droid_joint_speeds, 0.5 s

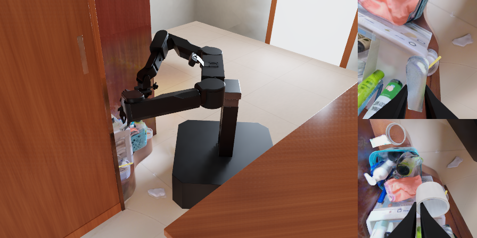R joints -95 35 112 -113 81 32 -59, 512 -112 347, 9 10 -99, -69 72 0, 5. L joints 89 -25 -106 90 60 -36 -63, 573 79 324, 23 1 -97, -92 32 -21, 24. Torso joints 300. Base. Camera 172 1503 1344, 6 -82 -56, -100 -7 0

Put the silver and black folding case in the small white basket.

[0.05, -0.32, -0.07, 0.41, -0.03, -0.17, -0.05, 1.00, -0.01, -0.25, -0.01, 0.23, -0.54, -0.34, 0.39, 1.00, 0.000, 0.000, 0.000, -0.009]
